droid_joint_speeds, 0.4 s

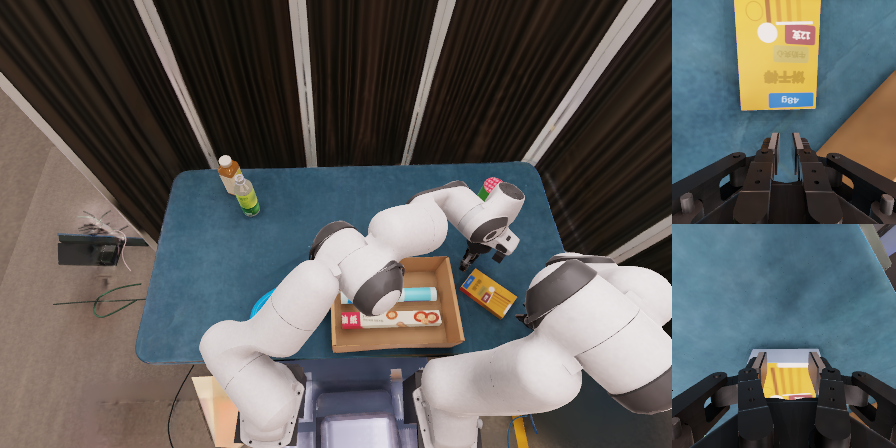R joints 1 -1 -54 -160 39 147 -5, 240 -493 66, 23 29 -93, -78 62 0, 38. L joints -44 51 -15 -73 4 111 27, 380 -330 70, -23 10 -97, -76 61 25, 13. Camera -93 49 1205, 47 3 -88, 5 -100 -1

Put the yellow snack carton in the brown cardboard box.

[0.06, 0.48, 0.13, 0.11, 0.79, -0.10, -0.57, 0.55, -0.03, 0.14, 0.01, 0.04, 0.02, 0.10, -0.01, 0.85]
